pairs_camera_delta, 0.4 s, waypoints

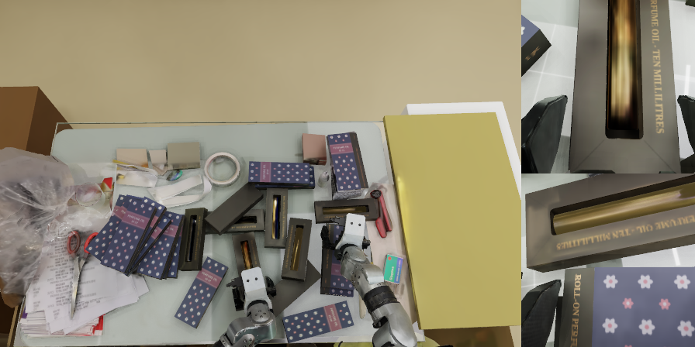R 209 151 1129, -2 -33 94, 98 16 8, 81. L -23 273 1080, -14 -31 94, 98 -17 9, 69. Camera 1117, 1 -38 -92

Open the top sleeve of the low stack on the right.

R: position x=+0 y=+0 z=+0 rotation rx=+0.1 ry=-0.1 rz=+0.0 grip=-5 | L: position x=+0 y=+0 z=+0 rotation rx=+0.0 ry=-0.2 rz=-0.4 grip=-5
